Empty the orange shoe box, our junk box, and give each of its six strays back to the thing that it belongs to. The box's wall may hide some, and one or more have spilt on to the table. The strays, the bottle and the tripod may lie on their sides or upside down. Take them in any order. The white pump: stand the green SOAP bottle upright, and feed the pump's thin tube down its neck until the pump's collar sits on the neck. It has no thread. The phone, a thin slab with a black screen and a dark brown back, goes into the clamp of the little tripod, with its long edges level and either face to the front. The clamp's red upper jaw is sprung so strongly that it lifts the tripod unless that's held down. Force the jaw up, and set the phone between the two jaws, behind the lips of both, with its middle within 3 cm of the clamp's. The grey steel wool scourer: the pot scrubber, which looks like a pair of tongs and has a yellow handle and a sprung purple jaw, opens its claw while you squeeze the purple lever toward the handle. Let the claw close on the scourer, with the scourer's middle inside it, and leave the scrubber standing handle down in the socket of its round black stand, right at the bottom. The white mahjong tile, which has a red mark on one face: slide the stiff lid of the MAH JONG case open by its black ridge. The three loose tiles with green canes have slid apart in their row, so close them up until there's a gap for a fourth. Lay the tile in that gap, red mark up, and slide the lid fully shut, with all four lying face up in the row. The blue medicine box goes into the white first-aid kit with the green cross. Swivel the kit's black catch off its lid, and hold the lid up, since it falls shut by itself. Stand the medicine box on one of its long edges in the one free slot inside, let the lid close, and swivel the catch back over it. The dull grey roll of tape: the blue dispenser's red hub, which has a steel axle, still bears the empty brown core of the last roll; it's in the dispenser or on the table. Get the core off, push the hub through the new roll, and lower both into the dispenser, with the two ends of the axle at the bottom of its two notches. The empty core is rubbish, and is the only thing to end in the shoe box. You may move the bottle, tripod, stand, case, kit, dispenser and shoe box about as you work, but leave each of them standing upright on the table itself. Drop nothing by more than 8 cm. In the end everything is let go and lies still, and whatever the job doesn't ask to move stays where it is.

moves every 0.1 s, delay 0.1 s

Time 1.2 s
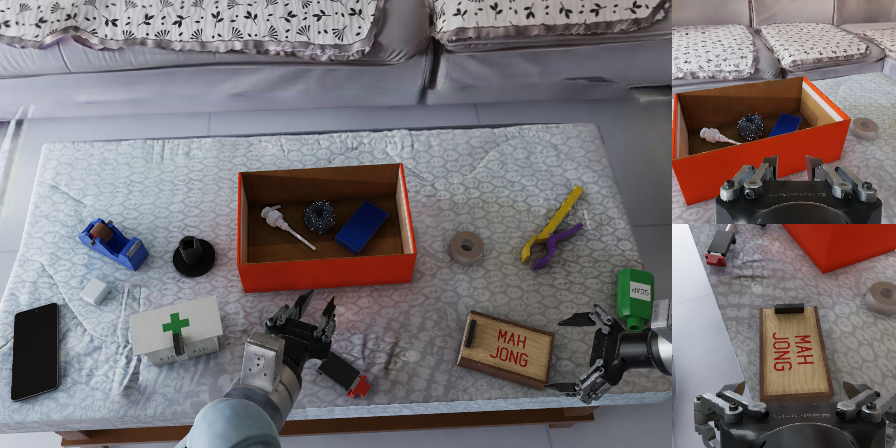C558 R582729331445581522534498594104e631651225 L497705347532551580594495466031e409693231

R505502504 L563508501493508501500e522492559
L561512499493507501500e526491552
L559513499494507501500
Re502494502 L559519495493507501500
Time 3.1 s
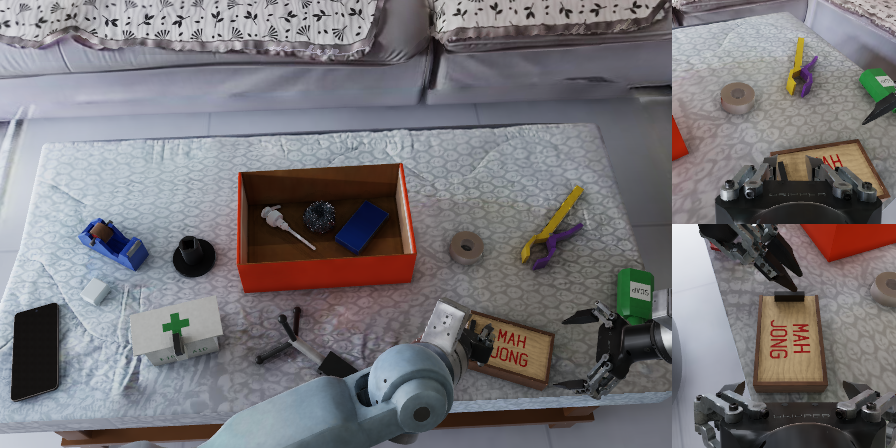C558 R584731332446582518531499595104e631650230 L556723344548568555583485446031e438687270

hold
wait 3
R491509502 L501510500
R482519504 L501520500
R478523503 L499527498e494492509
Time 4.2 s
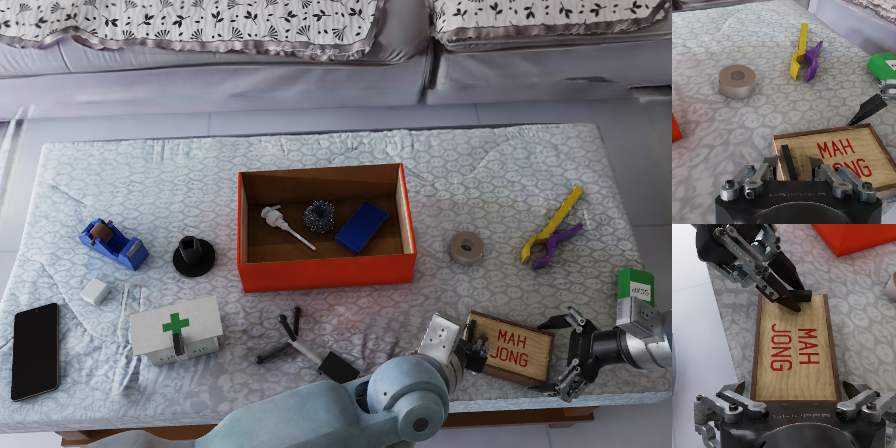C558 R577739333446582518531499595104e628657232 L556733344548568555583485446031e435684273

R498501500500500501460 L500502500499500500479e498492510
R499501500500500500460 L500500501500501501485
R499501500500500500460 L501500499500501500491
R499501500500500500460 L501500499500501500491
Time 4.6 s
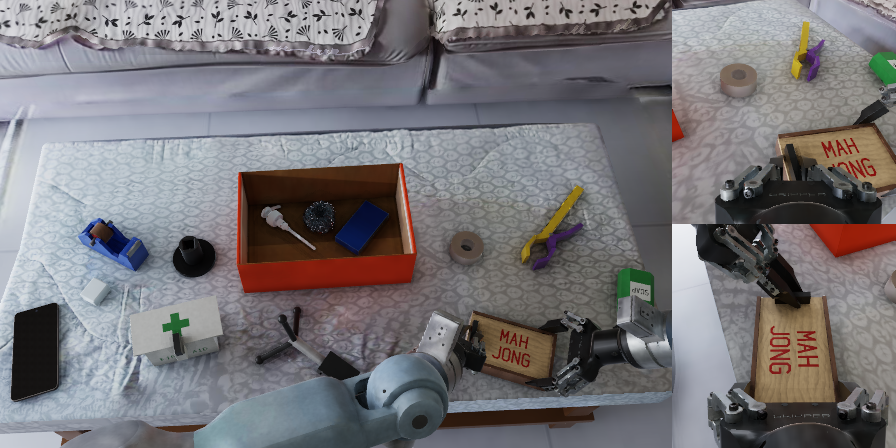C558 R577739333446582518531500595088e628657233 L556733344548568555583485446019e435682276

R499501500500500500460 L501500499500500500491
L495500501
L488500503
L479500507e478486510
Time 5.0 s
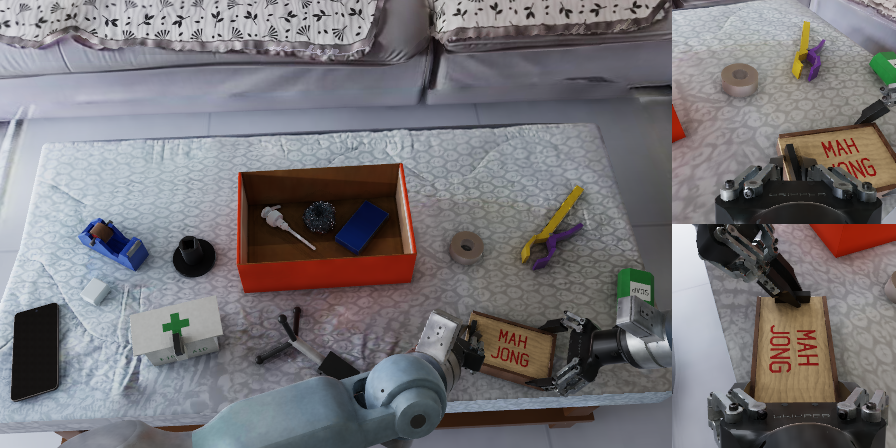C558 R577739334446582518531500595088e628657233 L555733344548568555583485446019e433681276

L474500509e473482513
L472500510
L473500509
L473500509
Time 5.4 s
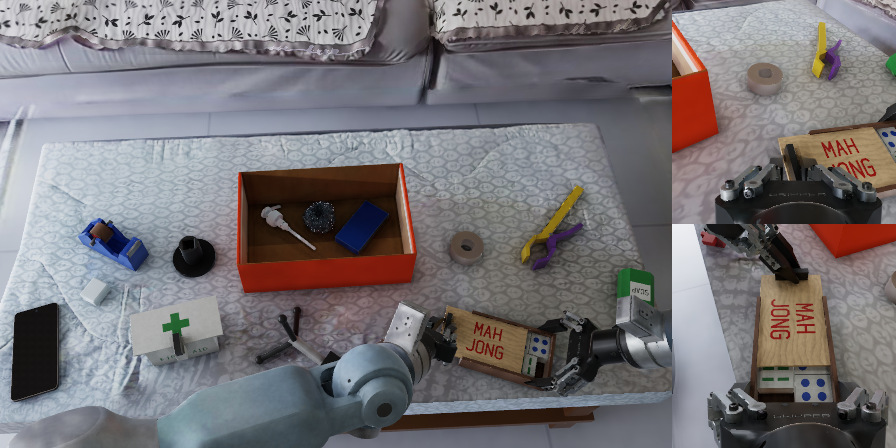C558 R576739334446582518531500595088e628657233 L545733348548568555583485446019e424676278

L472500509e475485504
L478500507e480484506
L484500505
L493500502
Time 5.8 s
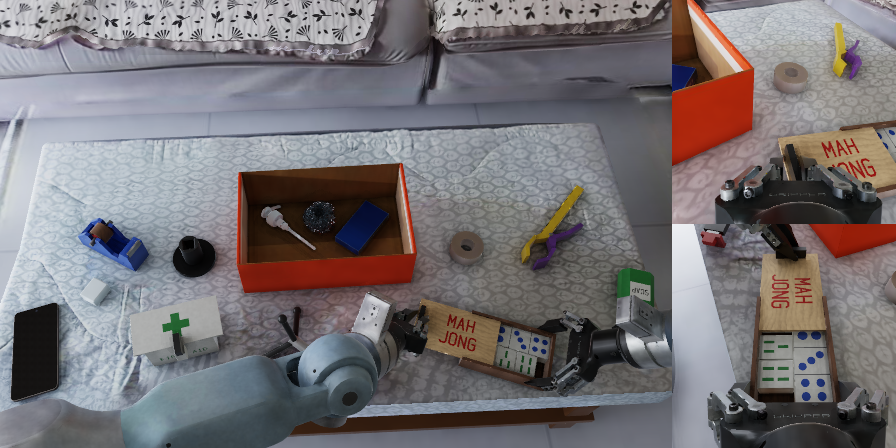C558 R576739334446582518531500595088e628657233 L535733351548568555583485446019e415672279

L497500500
R500500500500500500516 L500500499500501500514
R500500500500500500516 L500500499500501500512
R500500499500500500514 L500500499500500500509
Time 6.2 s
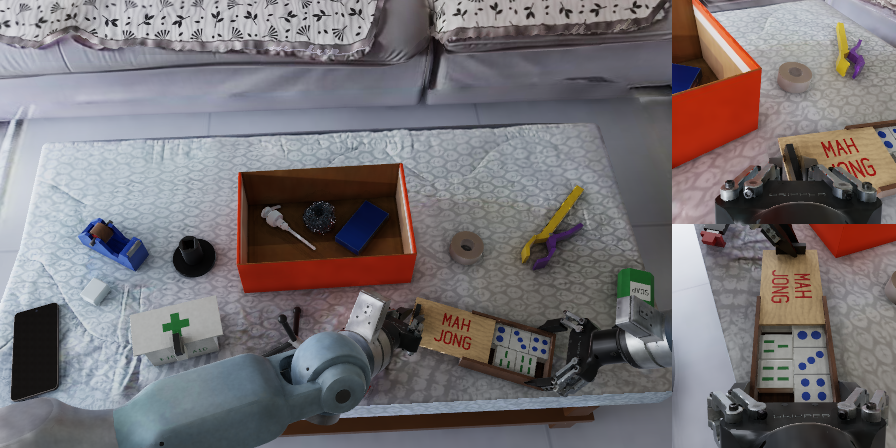C558 R576740334446582518531499595093e628658233 L534733351548568555583485446024e414671279

R500500499499500500505
hold
hold
hold
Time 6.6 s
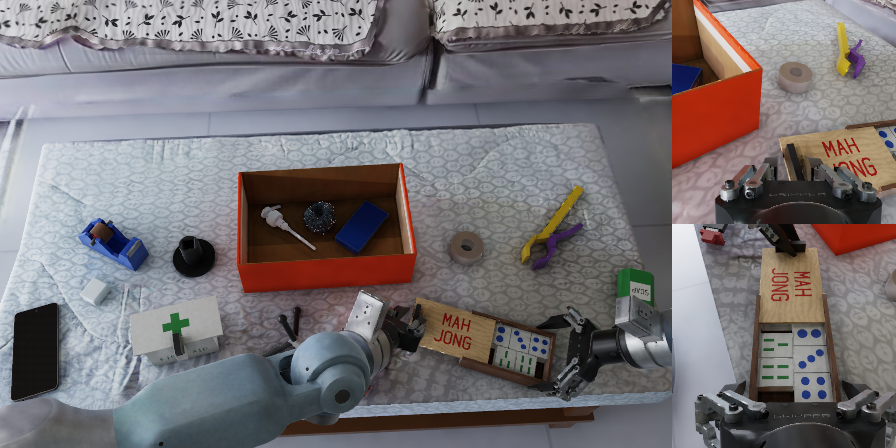C558 R577740334446582518531500595103e628657233 L533733351548568555583485446029e414671279

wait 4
R507487497 L500485501
R515475494 L499471501500501501500
R517473495500513499500 L481463504500507506500
R511478495498525498500 L463466506499511511500e471452520
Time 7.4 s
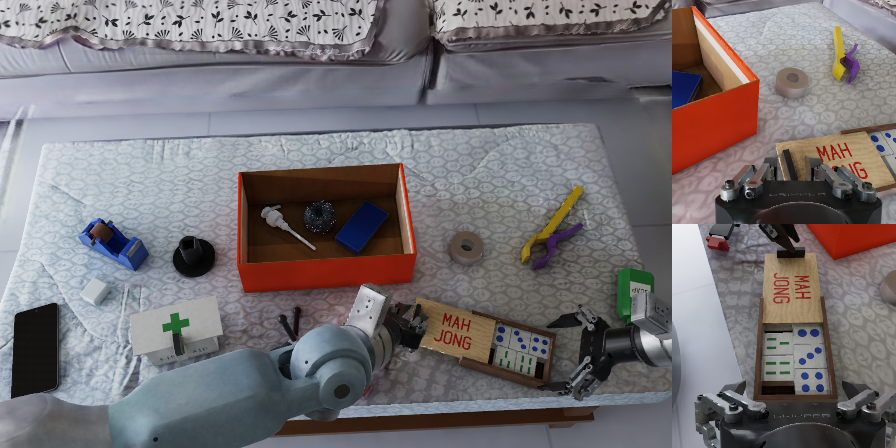C558 R580734333447582520536500593103e630653230 L532727350548570553582486444029e412667281

R501489490496529498500 L452469512500512514531e468443520
R496492493497531498500 L453472510500514515531
R492495493497531498460 L452477508499513515522
R491494494497531499460e517448501 L450479509500513515506e484397520
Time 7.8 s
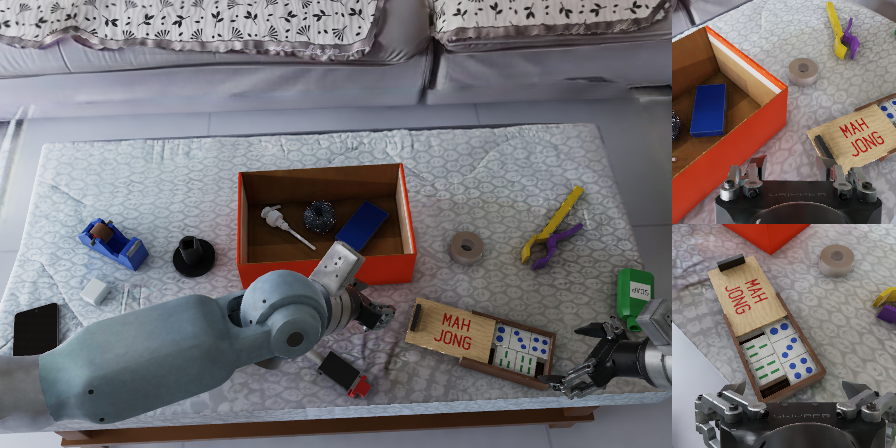C558 R583729332462585537573503568098e633647218 L515716351543580541571498430057e401645287

R497497492495532496460e518443515 L447483511500513516500e493397512
R495501488493535497460e510467516 L444487512500513517500
R495500487493537497460e501499512 L444492513500512517500
R495497489494538497460 L446494512500512516500e512435497
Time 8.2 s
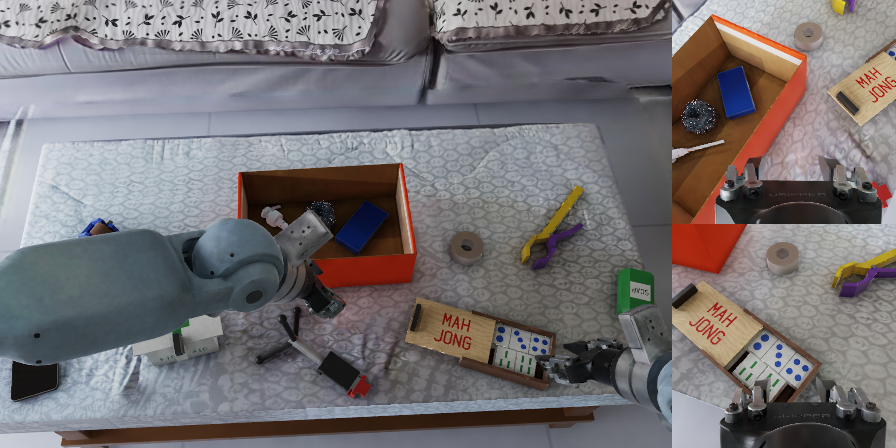C558 R582728332482587546595504531043e636636220 L495711353533589532555509417060e398609291

R492495490494539498465 L448497510499513516500e515446496
R490495491494540498478e477562519 L447498510499513517500
R489503494496532499492e480547525 L448499510499513516500
R489513495496523499500e483535524 L450499509499513515500
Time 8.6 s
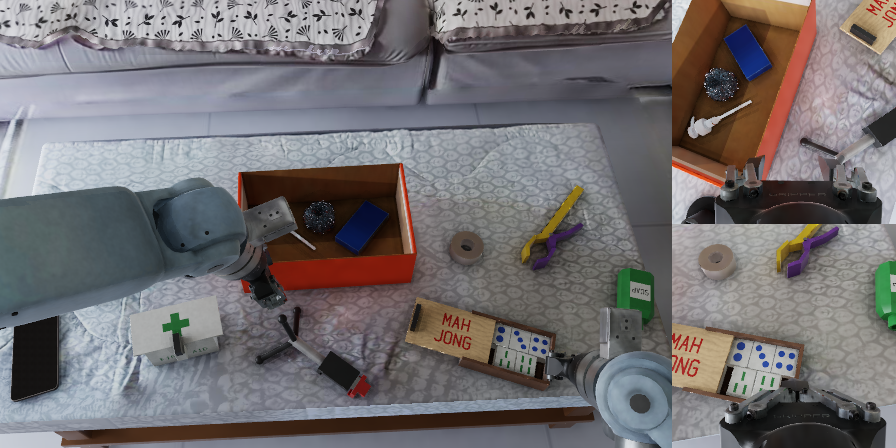C558 R582728329507590543599501483000e631650223 L475710355518595524535517408060e402590290

R491520498498509500500 L449498509499512515500e522467498
R500522501 L450498508498512516500e528466499
R502519499e503494504 L448497510499513517500
R501516498e505490507 L448498510499513516500
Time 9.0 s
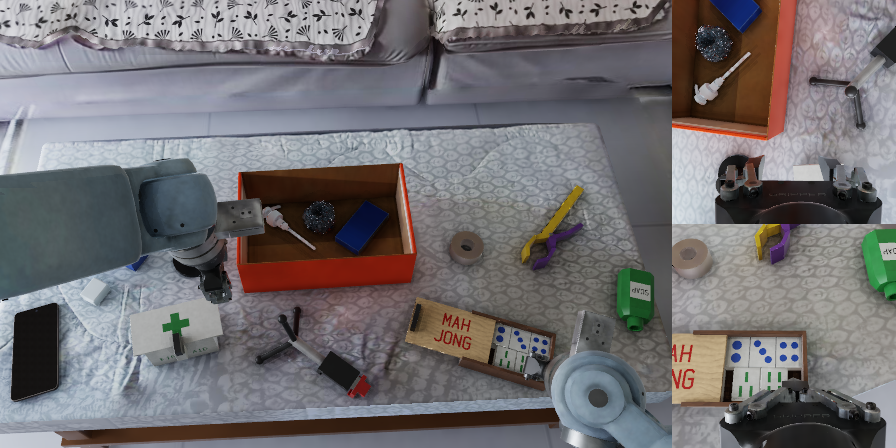C558 R579735328512591540595500470000e627659228 L455710356501598519512518403060e409579289

R503506501 L449502508499513515500
R502502500 L450505508499513515500e521490503
R500499501 L450510507498512516500e521496506
R498500502e502495507 L450512508498513516500
